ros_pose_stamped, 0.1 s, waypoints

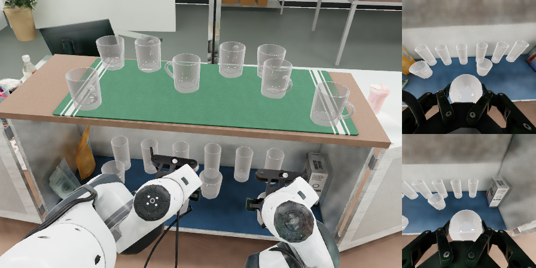R 437 -176 197, 72 -7 -69, -7 -100 3, 79. L 481 91 181, 72 -6 -69, -9 -100 -1, 80. Camera -177 1 903, 79 3 -61, 6 -100 2
right_pose: {position: {x: 0.4367, y: -0.1760, z: 0.1969}, orientation: {x: 0.918, y: -0.027, z: 0.394, w: 0.027}}
right_gripper: {position: 0.0792}
left_pose: {position: {x: 0.4813, y: 0.0909, z: 0.1812}, orientation: {x: 0.919, y: -0.043, z: 0.391, w: 0.015}}
left_gripper: {position: 0.0802}

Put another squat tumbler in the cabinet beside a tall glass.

right_pose: {position: {x: 0.4850, y: -0.1852, z: 0.1817}, orientation: {x: 0.921, y: -0.026, z: 0.388, w: 0.013}}
right_gripper: {position: 0.0386}
left_pose: {position: {x: 0.5246, y: 0.0945, z: 0.1727}, orientation: {x: 0.918, y: -0.059, z: 0.391, w: 0.025}}
left_gripper: {position: 0.0404}
